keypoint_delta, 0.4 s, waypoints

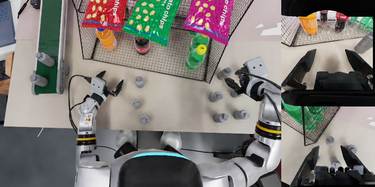R 303 609 168, -23 77 59, 94 2 34, 60. L -149 681 190, 45 34 83, 89 -5 -46, 82. Camera 707, -5 98 18, 100 5 0

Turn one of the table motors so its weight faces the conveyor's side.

R500504504500500501500499501
